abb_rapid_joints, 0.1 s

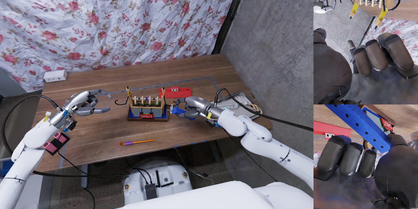R joints -95 -65 17 -143 0 -19 12, 426 -140 214, 13 60 -79, -98 18 -2, 26, tips -45 -138 236, -46 -177 241, -20 -140 138, -1 -141 133, 16 -150 128. L joints 66 63 0 -102 -27 -36 -24, 453 172 330, -14 -87 -47, 98 -18 4, 49, tips -90 133 214, -89 195 219, -43 153 124, -25 150 119, -9 162 112. Camera 41 38 878, 56 -10 -83, -18 -98 0
T_ROB_R: MoveAbsJ [-94.7,-65.2,17.4,-143.5,-0.3,-18.6,11.7], vmax, fine, tool0;
T_ROB_R: g_MoveTo 25.7;
T_ROB_R: Set_thumb [-44.8,-138.1,235.7];
T_ROB_R: Set_index [-45.9,-177.1,240.9];
T_ROB_R: Set_middle [-19.6,-139.8,138.1];
T_ROB_R: Set_ring [-0.9,-141.5,132.6];
T_ROB_R: Set_little [15.9,-149.6,128.3];
T_ROB_L: MoveAbsJ [66.5,63.2,0.3,-102.0,-26.5,-35.6,-23.6], vmax, fine, tool0;
T_ROB_L: g_MoveTo 48.5;
T_ROB_L: Set_thumb [-89.6,133.1,213.9];
T_ROB_L: Set_index [-89.5,195.4,218.8];
T_ROB_L: Set_middle [-43.0,152.8,124.5];
T_ROB_L: Set_ring [-25.1,150.2,118.7];
T_ROB_L: Set_little [-8.7,161.9,111.6];

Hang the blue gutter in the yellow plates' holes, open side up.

T_ROB_R: MoveAbsJ [-92.4,-60.8,15.4,-143.6,2.1,-16.0,9.8], vmax, fine, tool0;
T_ROB_R: g_MoveTo 0.0;
T_ROB_R: Set_middle [-19.6,-139.9,138.0];
T_ROB_R: Set_ring [-0.8,-141.4,132.8];
T_ROB_L: MoveAbsJ [61.6,59.4,6.0,-100.2,-30.2,-36.8,-27.0], vmax, fine, tool0;
T_ROB_L: g_MoveTo 50.8;
T_ROB_L: Set_thumb [-89.6,133.2,213.9];
T_ROB_L: Set_index [-89.4,195.2,218.8];
